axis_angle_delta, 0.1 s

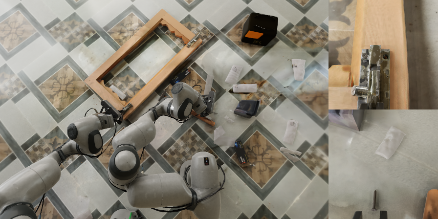R 235 -551 44, -50 -45 -74, -67 75 0, 20. L 532 -83 53, 12 -55 -83, -98 -22 0, 12. Camera 219 -195 1075, 17 -11 -98, -56 -83 0

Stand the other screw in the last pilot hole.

right position: 0.0 0.0 -0.1; rotation: 0.79 -0.26 0.55 0.5; gripper: 2.1
left gripper: 0.0
